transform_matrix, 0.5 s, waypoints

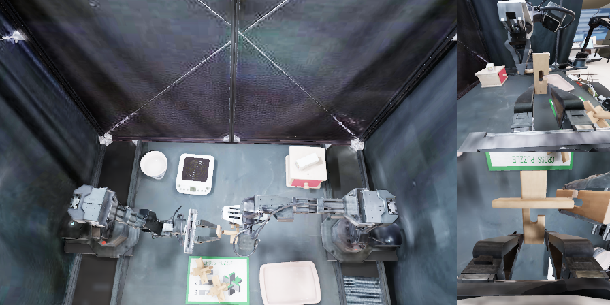R 17 -20 197, -3 27 -96, 4 96 27, 28. L -25 44 173, -7 -100 6, -100 7 1, 28. Camera -222 7 1257, 43 0 -90, 2 -100 1
right matrix: -0.999 0.041 -0.026 0.017 0.033 0.961 0.274 -0.020 0.036 0.273 -0.961 0.197; gripper: 0.028
left matrix: 0.010 -0.997 -0.073 -0.025 0.062 0.073 -0.995 0.044 0.998 0.006 0.062 0.173; gripper: 0.028

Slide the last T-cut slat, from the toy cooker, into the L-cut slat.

right matrix: -0.999 0.042 -0.026 0.017 0.034 0.961 0.273 -0.019 0.037 0.272 -0.962 0.197; gripper: 0.000
left matrix: 0.013 -0.997 -0.073 -0.026 0.053 0.073 -0.996 0.036 0.999 0.009 0.054 0.182; gripper: 0.000
